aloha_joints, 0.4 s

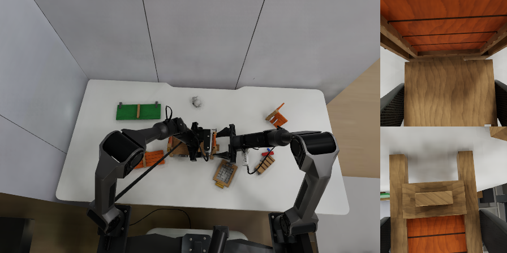R joints 8 120 -49 87 58 26, 295 -68 72, 2 87 -50, -100 3 1, 80. L joints -34 119 -68 -48 33 96, 296 -12 47, -1 -51 -86, -100 2 0, 80. Camera -32 36 968, 42 1 -91, 4 -100 1
[-0.590, 2.084, -1.186, -0.831, 0.576, 1.672, 0.80, 0.145, 2.090, -0.851, 1.524, 1.006, 0.449, 0.80]

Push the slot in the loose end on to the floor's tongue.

[-0.588, 2.089, -1.196, -0.834, 0.585, 1.675, 0.69, 0.171, 2.062, -0.849, 1.528, 0.964, 0.477, 0.69]
